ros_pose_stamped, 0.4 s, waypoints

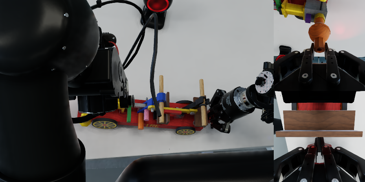R 294 -182 35, 3 26 -97, 99 -11 0, 8. L 344 173 215, 50 3 -87, -6 100 0, 24. Camera 3 197 883, 41 -18 -89, -9 -98 16
right_pose: {position: {x: 0.2939, y: -0.1818, z: 0.0350}, orientation: {x: -0.740, y: -0.660, z: -0.097, w: 0.087}}
right_gripper: {position: 0.0082}
left_pose: {position: {x: 0.3441, y: 0.1732, z: 0.2148}, orientation: {x: -0.027, y: 0.965, z: 0.008, w: 0.259}}
left_gripper: {position: 0.0243}

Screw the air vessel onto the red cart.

right_pose: {position: {x: 0.2937, y: -0.1816, z: 0.0351}, orientation: {x: -0.740, y: -0.660, z: -0.097, w: 0.086}}
right_gripper: {position: 0.0000}
left_pose: {position: {x: 0.3445, y: 0.1706, z: 0.2130}, orientation: {x: 0.131, y: 0.957, z: -0.032, w: 0.258}}
left_gripper: {position: 0.0000}
